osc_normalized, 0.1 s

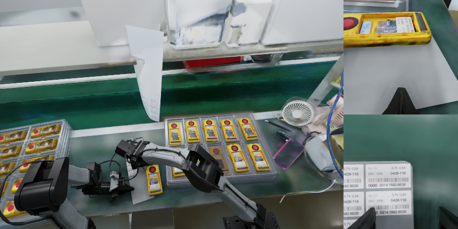R 327 121 24, 44 5 -90, 21 -98 5, 59. L 191 176 14, 2 -90 -44, -100 -4 3, 0. Camera -104 -10 847, 65 -4 -76, -9 -100 -3

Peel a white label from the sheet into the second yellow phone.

[0.000, -0.005, 0.000, -0.006, -0.001, -0.003, -0.21, -0.001, -0.003, 0.000, 0.000, 0.000, -0.005, 1.00]
